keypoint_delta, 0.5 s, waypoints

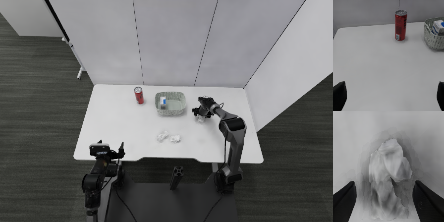R 262 1032 576, 3 98 18, 98 0 -19, 62. L -255 808 286, 5 48 88, 100 4 -8, 100. Camera 1069, 2 86 51, 100 -2 0

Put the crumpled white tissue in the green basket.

R501517501508501499498500500 L500500500
